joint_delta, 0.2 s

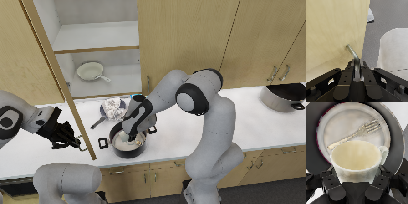R joints 13 13 31 -144 13 167 59, 360 71 137, 3 26 -96, -96 -25 -10, 72. L joints -9 -83 31 -158 -9 73 47, 123 272 447, -12 -63 -77, -98 18 0, 8. Camera -373 10 1149, 70 -9 -71, -13 -99 0

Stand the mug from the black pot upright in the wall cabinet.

R544431452516388432552460 L500500500500500500500492
